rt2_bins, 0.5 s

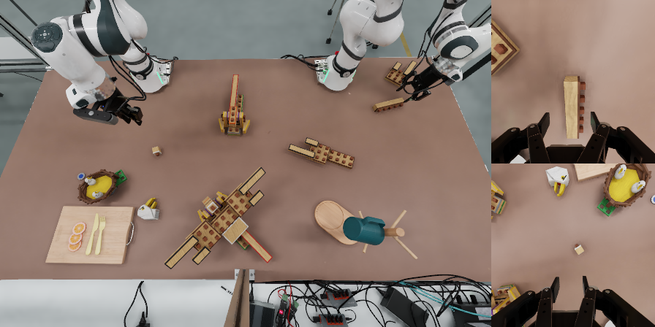R 412 -414 280, -1 0 -100, -21 -98 0, 43. L 146 821 75, 6 -29 -95, 97 26 -2, 70. Camera 827 28 939, -34 -2 -94, 0 100 -2

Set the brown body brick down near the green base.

0 128 128 128 128 128 128 133 128 129 128 129 129 128 54
